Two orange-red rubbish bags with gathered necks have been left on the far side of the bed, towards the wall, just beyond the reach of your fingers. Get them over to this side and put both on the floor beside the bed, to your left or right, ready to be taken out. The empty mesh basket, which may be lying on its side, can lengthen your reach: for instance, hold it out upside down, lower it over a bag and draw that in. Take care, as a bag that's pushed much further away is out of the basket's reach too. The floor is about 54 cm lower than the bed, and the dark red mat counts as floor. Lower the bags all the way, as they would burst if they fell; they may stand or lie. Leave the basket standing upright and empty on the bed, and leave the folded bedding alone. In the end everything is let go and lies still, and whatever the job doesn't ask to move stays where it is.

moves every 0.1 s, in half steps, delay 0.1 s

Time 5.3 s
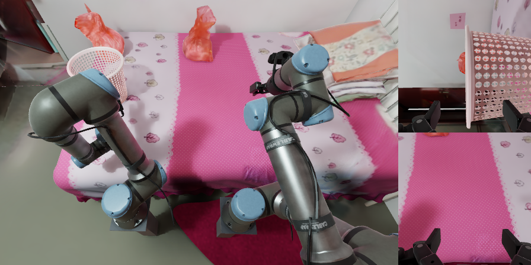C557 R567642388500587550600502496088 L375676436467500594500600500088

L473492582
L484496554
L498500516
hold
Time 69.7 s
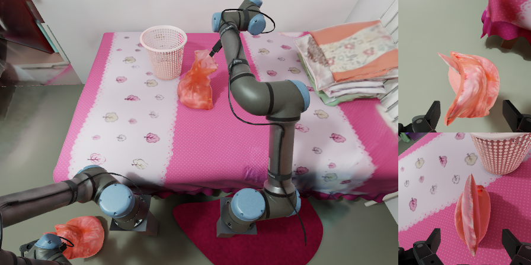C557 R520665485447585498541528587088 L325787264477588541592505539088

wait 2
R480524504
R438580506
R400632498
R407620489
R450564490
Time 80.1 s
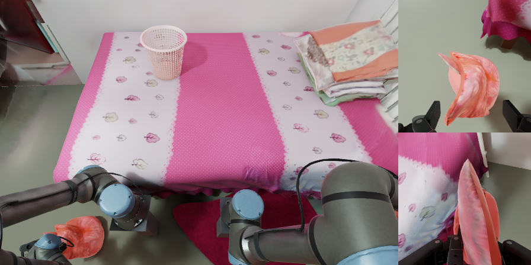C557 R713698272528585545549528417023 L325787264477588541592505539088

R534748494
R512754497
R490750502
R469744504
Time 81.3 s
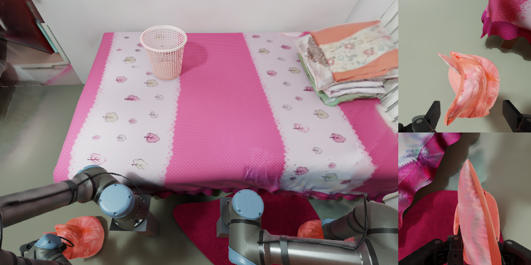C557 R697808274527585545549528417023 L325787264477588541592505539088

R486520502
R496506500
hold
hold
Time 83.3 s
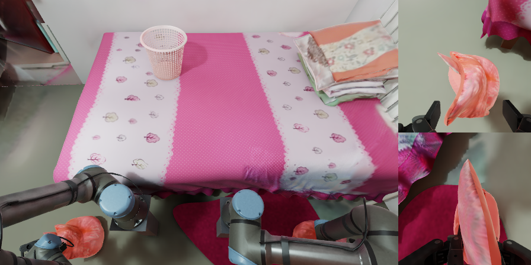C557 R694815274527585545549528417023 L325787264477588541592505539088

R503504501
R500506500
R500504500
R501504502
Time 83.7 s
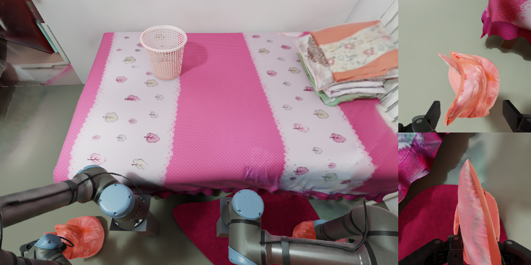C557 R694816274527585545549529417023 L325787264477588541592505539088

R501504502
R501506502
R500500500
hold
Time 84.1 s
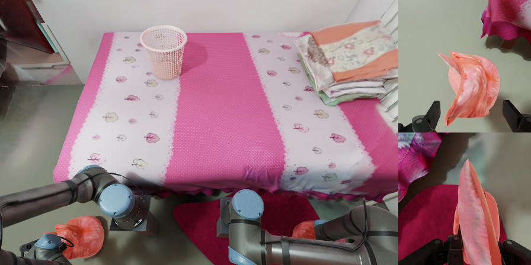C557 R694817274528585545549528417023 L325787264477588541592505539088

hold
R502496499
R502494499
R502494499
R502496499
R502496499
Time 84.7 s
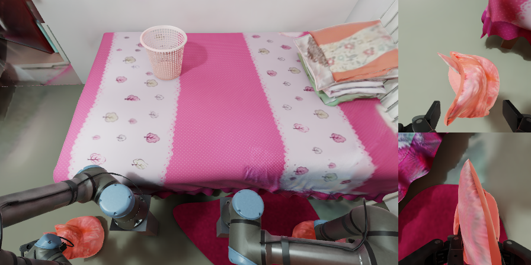C557 R694817274527585545549529417023 L325787264477588541592505539088

R502496499
R502496499500500500540
R502498499500500500540
R502498499500500500540
R502498499500500500540
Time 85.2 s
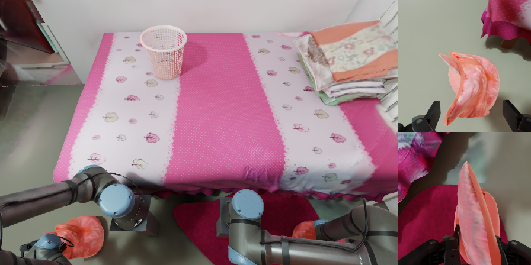C557 R694816274527585545549529417038 L325787264477588541592505539088

R486458478500500500540
R474418457500500500531
R465388441499500498519
R465390441500500500506
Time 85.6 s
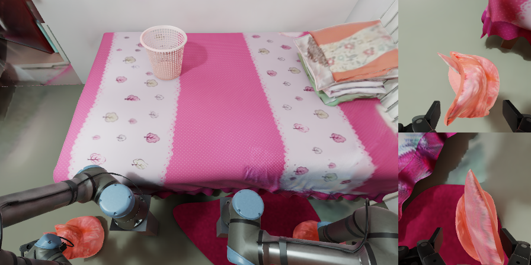C557 R691807269527585545549528417085 L325787264477588541592505539088

R464390439
R464388439
R478428463
R490470487
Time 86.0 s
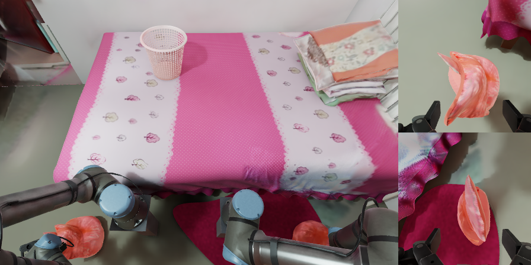C557 R685787258527585545549528417088 L325787264477588541592505539088

hold
R499504503
R499504503
R499504503
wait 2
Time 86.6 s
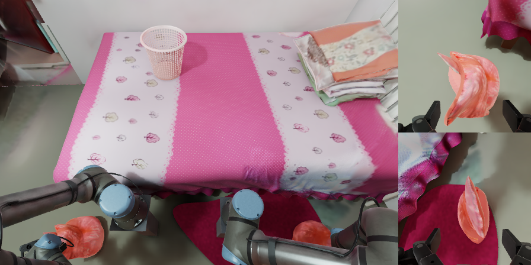C557 R685785257527585545549528417088 L325787264477588541592505539088

hold
hold
hold
hold
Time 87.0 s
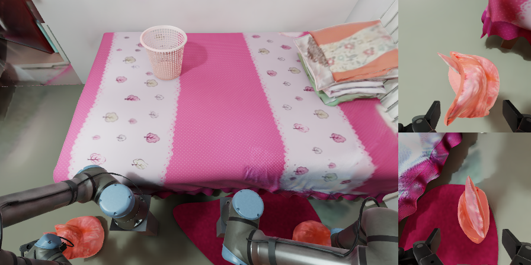C557 R685785257527585545549529417088 L325787264477588541592505539088

hold
hold
hold
hold
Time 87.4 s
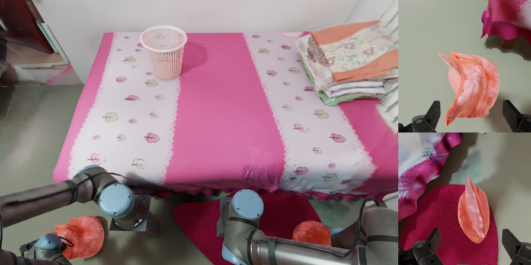C557 R685785257527585545549529417088 L325787264477588541592505539088

hold
hold
hold
hold
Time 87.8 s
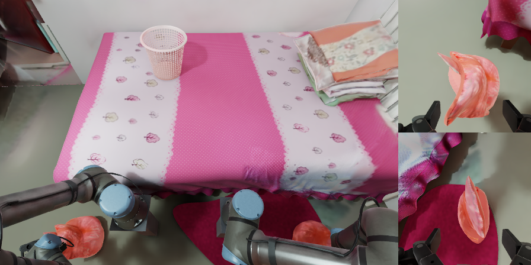C557 R685785257527585545549529417088 L325787264477588541592505539088

done
